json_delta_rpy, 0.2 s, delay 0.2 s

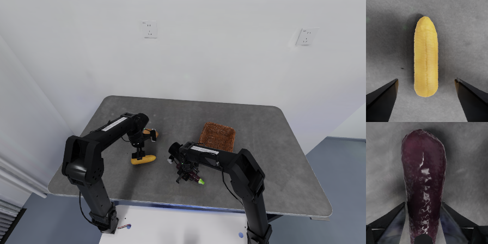R 259 -15 23, 13 -9 -99, 83 -54 16, 36. L 309 243 92, -1 0 -100, -96 -28 1, 67. Camera -111 9 799, 68 4 -73, 9 -100 3

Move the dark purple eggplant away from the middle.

{"right": {"position": {"x": -0.2, "y": -0.4, "z": 10.3}, "rotation": {"roll": 0.1, "pitch": 0.2, "yaw": 0.0}, "grip": 0.00}}
